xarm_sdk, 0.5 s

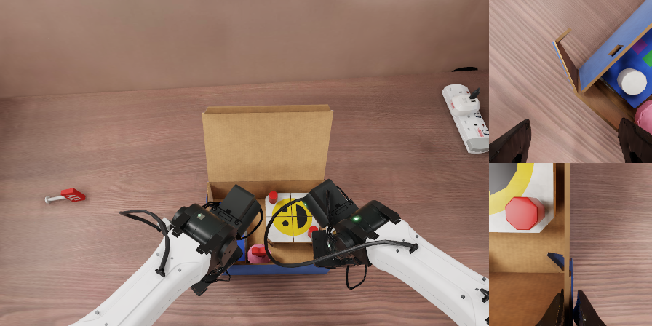R 241 -122 87, 15 -2 -99, -4 -100 1, 5. L 217 127 130, 11 12 -99, 66 -75 -2, 61. Camera 10 55 898, 49 -1 -87, -4 -100 -1
right.set_servo_cartesian([241.5, -121.6, 87.2, 179.1, -8.7, -1.9])
right.set_gripper_position(45)
left.set_servo_cartesian([217.1, 127.1, 130.4, -178.9, -9.6, 41.3])
left.set_gripper_position(538)

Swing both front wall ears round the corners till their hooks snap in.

right.set_gripper_position(0)
left.set_servo_cartesian([224.2, 130.9, 132.9, -179.4, -10.1, 49.5])
left.set_gripper_position(565)
